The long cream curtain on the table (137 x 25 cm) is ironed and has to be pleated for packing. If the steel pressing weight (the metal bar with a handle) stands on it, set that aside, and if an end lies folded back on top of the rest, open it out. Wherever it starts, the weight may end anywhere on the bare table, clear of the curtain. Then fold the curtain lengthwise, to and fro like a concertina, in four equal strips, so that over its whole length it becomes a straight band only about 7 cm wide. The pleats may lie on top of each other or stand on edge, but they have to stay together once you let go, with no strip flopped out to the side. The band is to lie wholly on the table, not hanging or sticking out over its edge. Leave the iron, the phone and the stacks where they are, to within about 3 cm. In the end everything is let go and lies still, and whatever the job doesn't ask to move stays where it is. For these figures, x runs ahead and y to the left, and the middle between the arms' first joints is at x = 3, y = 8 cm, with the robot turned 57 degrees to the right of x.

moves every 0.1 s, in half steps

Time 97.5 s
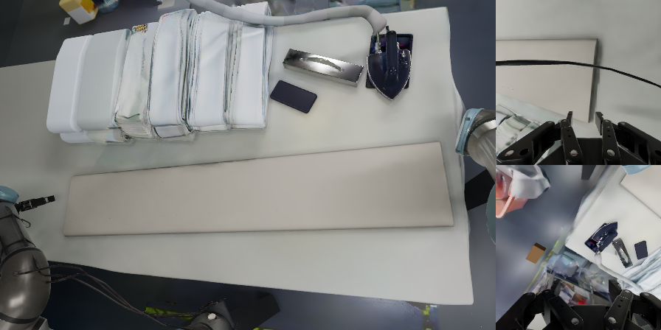C566 R580657404476587543413500450087 L219740305532586541407535498045

L584488565484486490500
L599486573480484490500
L616484580477480488500
L633484585474478490500
L646482589472476490500
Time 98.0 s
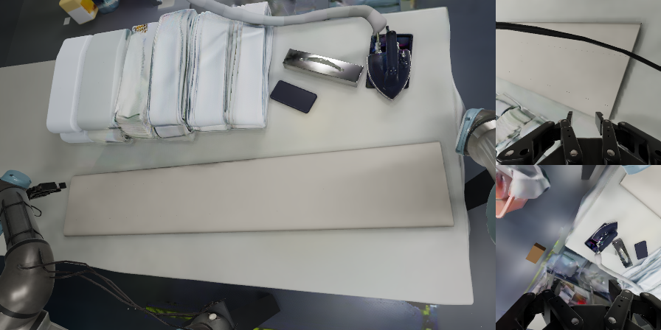C566 R580657404476587543413500450087 L233738316533588535409540487045

L661482589470474491500
L674480589468470491500
L687480585466468492500
L698480581466466492500
L707482574465464495500
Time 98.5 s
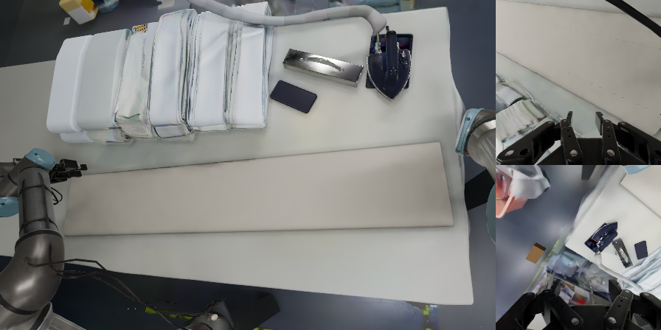C566 R580657404476587543413500450087 L261735331533591524415540465045

L714482565465462496500
L720484555464460499500
L725484545465458501500
L727486534465458503500
L727486521466456505500
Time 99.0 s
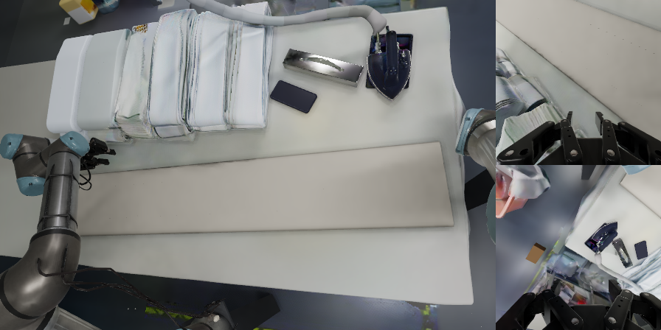C566 R580657404476587543413500450087 L294733339530594513426532441045

L728488510467456509500
L724490497470454510500
L718492486472454511500
L713494476475454512500
L705496465477454514500
